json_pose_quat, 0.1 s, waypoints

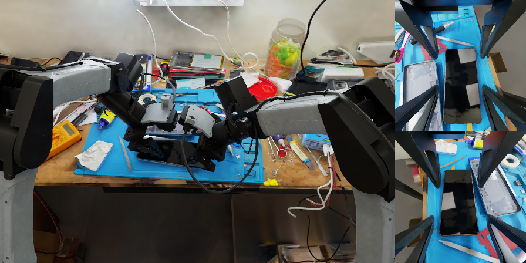R 357 9 40, 15 69 -70, 98 -20 1, 94. L 373 81 49, -11 -59 -80, -98 22 -2, 78. Camera -123 -5 703, 62 0 -78, 0 -100 -1
{"right": {"position": [0.357, 0.009, 0.040], "rotation": [0.239, -0.714, -0.584, -0.303], "gripper": 0.094}, "left": {"position": [0.373, 0.081, 0.049], "rotation": [0.241, 0.589, -0.743, 0.207], "gripper": 0.078}}

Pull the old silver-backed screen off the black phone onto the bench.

{"right": {"position": [0.352, 0.004, 0.029], "rotation": [0.245, -0.714, -0.584, -0.299], "gripper": 0.093}, "left": {"position": [0.368, 0.082, 0.039], "rotation": [0.243, 0.596, -0.738, 0.201]}}
